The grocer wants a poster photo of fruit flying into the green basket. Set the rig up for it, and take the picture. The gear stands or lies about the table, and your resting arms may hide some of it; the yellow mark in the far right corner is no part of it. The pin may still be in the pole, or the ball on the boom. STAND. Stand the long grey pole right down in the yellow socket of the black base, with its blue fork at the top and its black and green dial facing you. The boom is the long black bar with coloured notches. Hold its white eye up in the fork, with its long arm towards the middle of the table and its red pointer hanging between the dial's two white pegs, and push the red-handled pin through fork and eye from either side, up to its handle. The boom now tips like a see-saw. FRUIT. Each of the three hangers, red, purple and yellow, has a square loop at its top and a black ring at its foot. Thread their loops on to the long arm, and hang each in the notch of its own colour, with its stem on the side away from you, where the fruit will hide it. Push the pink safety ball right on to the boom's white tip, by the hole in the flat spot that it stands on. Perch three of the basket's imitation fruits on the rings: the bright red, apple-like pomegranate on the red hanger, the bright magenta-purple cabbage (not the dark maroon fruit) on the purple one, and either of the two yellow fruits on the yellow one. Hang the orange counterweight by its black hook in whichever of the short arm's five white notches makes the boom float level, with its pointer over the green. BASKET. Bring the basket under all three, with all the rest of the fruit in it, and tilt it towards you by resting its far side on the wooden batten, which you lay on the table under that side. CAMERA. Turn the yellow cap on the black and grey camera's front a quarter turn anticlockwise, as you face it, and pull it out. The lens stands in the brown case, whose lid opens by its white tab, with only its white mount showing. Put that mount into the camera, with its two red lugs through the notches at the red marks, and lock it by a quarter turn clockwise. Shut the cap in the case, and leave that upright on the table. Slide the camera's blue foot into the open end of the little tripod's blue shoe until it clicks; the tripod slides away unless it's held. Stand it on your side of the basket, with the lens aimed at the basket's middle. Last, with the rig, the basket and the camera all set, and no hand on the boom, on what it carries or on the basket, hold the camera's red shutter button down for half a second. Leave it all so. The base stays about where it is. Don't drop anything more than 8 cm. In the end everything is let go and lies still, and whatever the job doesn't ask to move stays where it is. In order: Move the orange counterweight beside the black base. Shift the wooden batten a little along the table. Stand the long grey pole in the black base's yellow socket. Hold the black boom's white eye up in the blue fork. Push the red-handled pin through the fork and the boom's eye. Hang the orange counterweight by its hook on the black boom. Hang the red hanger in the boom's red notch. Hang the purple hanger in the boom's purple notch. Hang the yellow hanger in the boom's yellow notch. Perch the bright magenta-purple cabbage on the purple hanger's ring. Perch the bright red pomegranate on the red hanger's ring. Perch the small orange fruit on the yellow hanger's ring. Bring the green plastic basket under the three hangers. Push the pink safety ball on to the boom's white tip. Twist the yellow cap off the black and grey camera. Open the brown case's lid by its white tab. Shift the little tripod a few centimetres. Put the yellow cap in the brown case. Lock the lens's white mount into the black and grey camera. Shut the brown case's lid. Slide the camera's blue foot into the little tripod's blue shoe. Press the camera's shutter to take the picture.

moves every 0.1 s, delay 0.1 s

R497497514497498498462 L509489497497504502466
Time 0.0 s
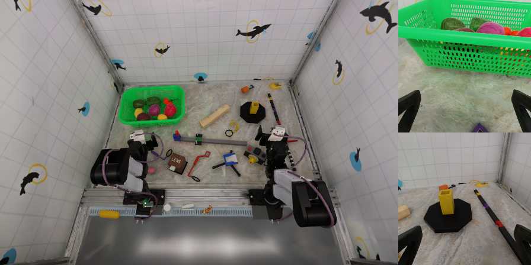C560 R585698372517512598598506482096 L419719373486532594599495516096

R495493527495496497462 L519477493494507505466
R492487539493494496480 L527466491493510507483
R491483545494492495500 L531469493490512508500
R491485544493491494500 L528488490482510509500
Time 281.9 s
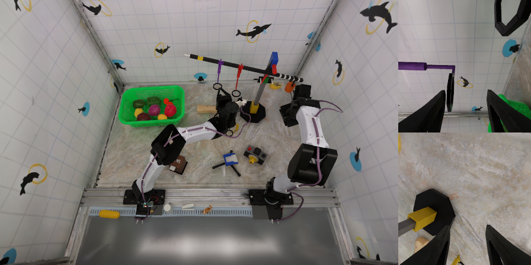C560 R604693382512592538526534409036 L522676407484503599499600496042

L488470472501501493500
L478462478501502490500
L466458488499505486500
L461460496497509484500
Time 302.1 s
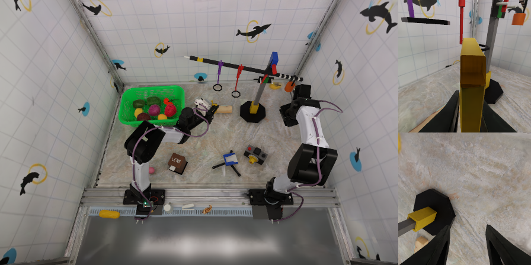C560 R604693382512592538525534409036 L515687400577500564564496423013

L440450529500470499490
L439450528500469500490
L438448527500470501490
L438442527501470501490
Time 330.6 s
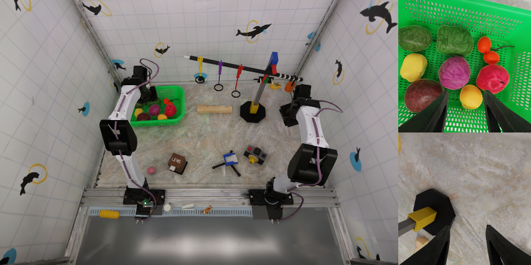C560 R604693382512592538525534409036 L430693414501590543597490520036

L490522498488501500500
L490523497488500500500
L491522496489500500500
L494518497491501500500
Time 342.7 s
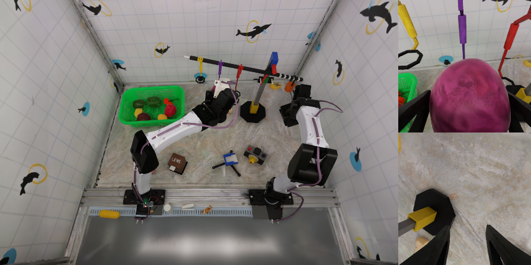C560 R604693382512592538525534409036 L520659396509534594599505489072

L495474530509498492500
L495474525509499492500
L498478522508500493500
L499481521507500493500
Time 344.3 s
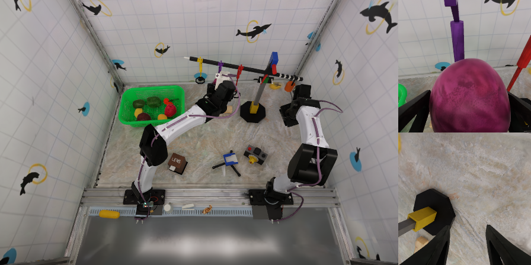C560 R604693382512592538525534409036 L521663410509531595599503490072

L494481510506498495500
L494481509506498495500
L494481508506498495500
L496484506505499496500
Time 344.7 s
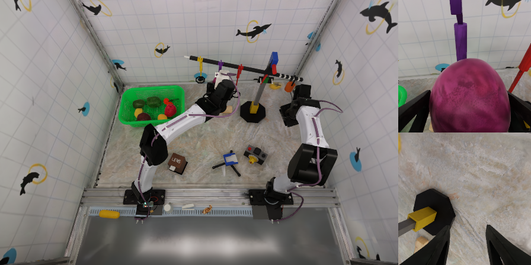C560 R604693382512592538525534409036 L520662411509529595600502490072

L499487502504500497500
L500490500503500498500
L500493499
L499495498
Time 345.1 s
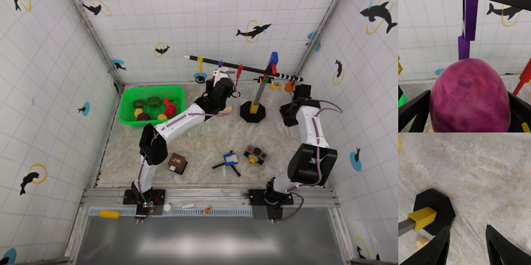C560 R604693382512592538525534409036 L520659413509525596600499491072

L499497498
L499498498
L499498498
L499498498
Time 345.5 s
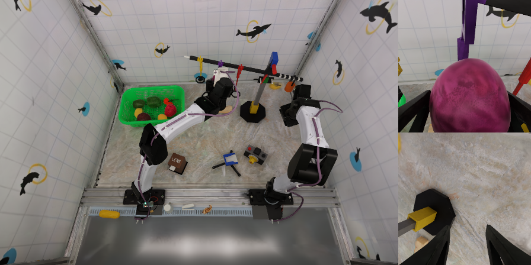C560 R604693382512592538525534409036 L520659413509525596600499491072

L499498498
L499498498
L499498498
L499498498
L499498498
L498498499
L498498499
L498498499
L498498499
L497500498
L496502498
L496505498
L497508500
L499509502
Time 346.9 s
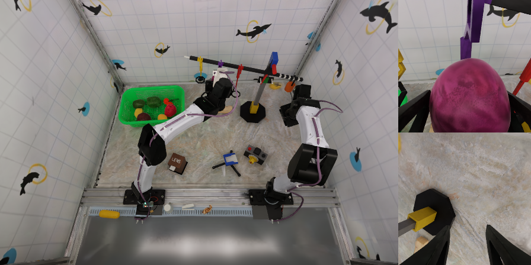C560 R604693382512592538525534409036 L519659412509526596600500491072

L500510504
L500507504
L500507504
L500509504
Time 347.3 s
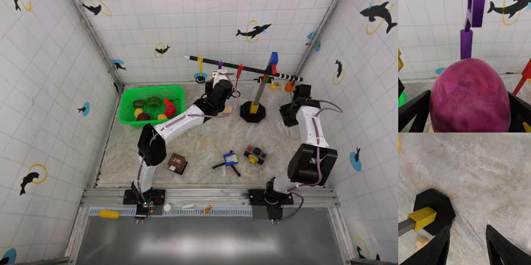C560 R604693382512592538525534409036 L519661412509525596600499491072

L501511504
L501511504
L501510504
L501510503
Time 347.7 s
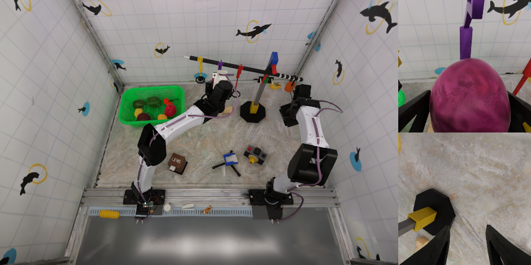C560 R604693382512592538525534409036 L519662412509525596600499491072

L500510503
L500510503
L500508503
L500508503
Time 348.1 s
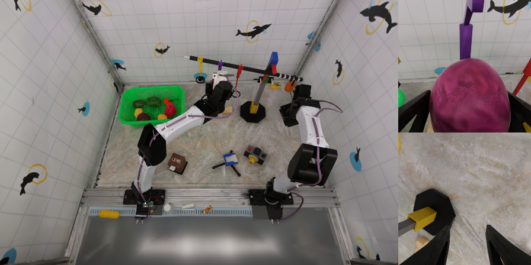C560 R604693382512592538525534409036 L519663412509525596600499491072

L500507503
L500506503
L500505502
L500505502
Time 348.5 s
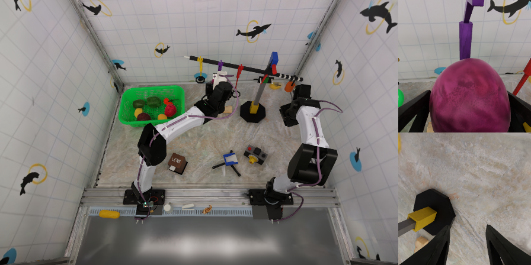C560 R604693382512592538525534409036 L519663412509525597600499491072

L500505502
L501505502
L501505501
L502505501
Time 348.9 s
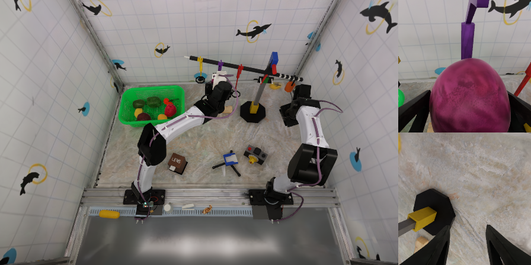C560 R604693382512592538525534409036 L519663413509524597600499491072

L502504501
L502504501
L502505501
L502504501
L502504501
L502504500
L501504501
L501503500
L501503500
L501502500
hold
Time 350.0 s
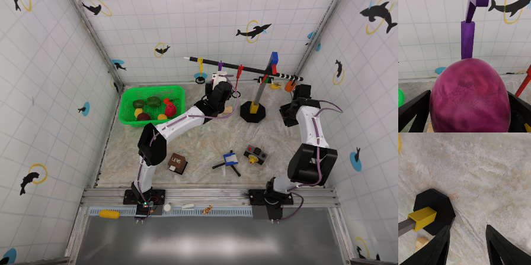C560 R604693382512592538525534409036 L519664413509525597600499491072

hold
hold
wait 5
L501500500499500500520
L500500500499500500520
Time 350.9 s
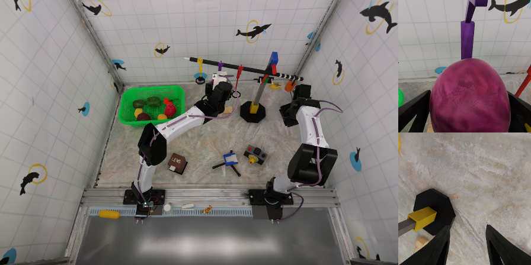C560 R604693382512592538525534409036 L519664413509525596600499491076

L500500500499500500512
L500498500
L500497500
L500497500
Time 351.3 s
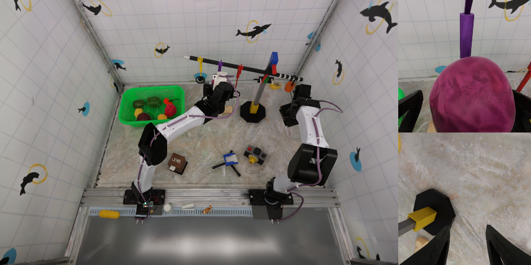C560 R604693382512592538525534409036 L519664413508526596600500491091

hold
hold
L500499499
L501498498
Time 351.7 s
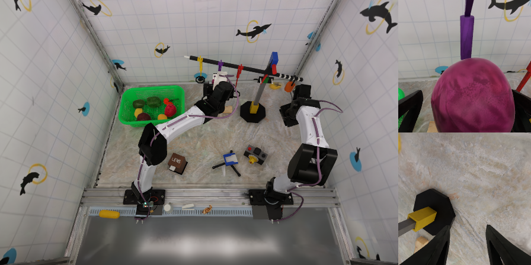C560 R604693382512592538525534409036 L519664413509526596600500491091

L501496495
L501495492
L500494487
L499492483
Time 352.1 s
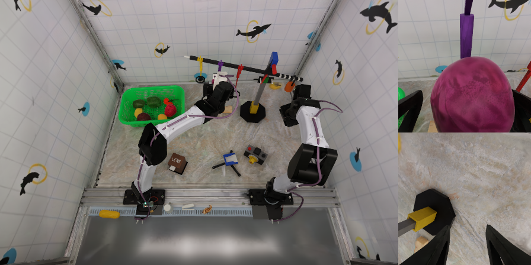C560 R604693382512592538525534409036 L519665413508527596600500491091

L497490475
L496488467
L493481459
L489471456503498497500
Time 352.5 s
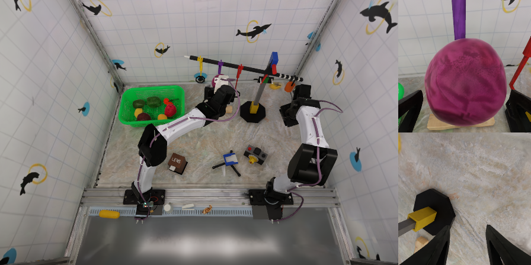C560 R604693382512592538525534409036 L521668409509529595599502490091

L482470456501500497500
L477476459499501499500
L468488467494504502500
L463498474490507505500
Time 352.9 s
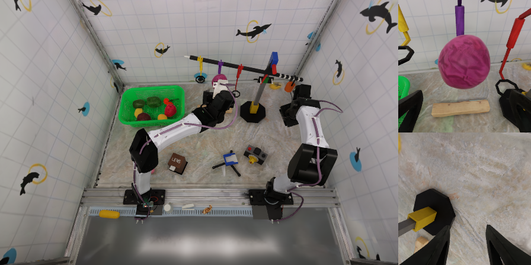C560 R604693382512592538525534409036 L517662397512531594599502487091

L460508483486511506500
L457513490484515506500
L455517499484517506500
L458518502485520506500
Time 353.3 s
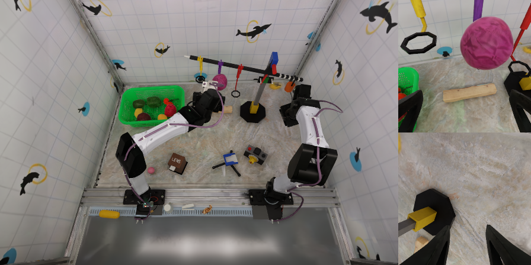C560 R604693382512592538525534409036 L506665395518543588598503478091

L473513498489519504500
L477513498491520504500
L478513499492521505500
L476512500493521505500
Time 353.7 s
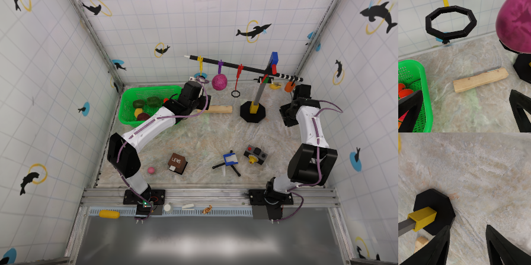C560 R604693382512592538525534409036 L494671400527556578594503465091

L469511504495520506500
L469513503495522507500
L472515502495522507500
L473518502495523508500
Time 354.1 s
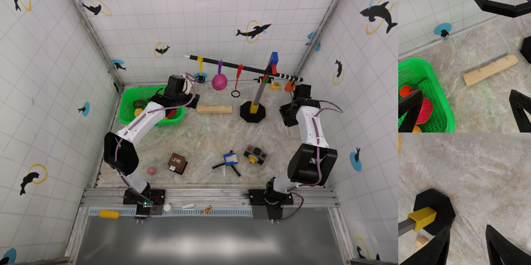C560 R604693382512592538525534409036 L482675406534563570588504453091

L474521503494523508500
L476522505494523508500
L474522505494523508500
L473522503495523508500
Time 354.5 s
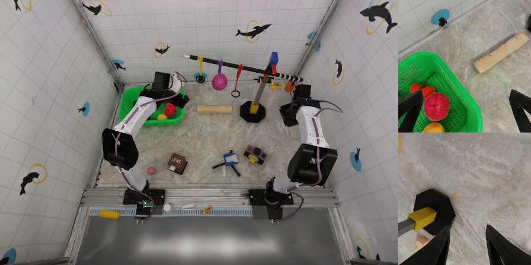C560 R604693382512592538525534409036 L470682410539570559579506440091

L474522501495523507500
L474524499494523507500
L474525498493524506500
L476525497493523506500
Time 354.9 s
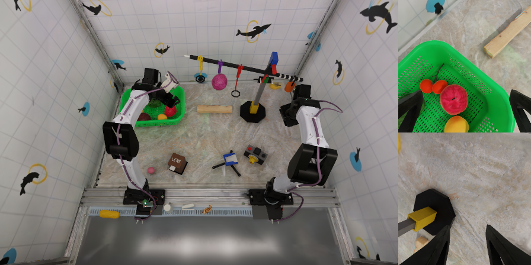C560 R604693382512592538525534409036 L458688415542577548568508427091

L475527495492523505500
L478528492492522504500
L481526490492521503500
L489519487493517502500
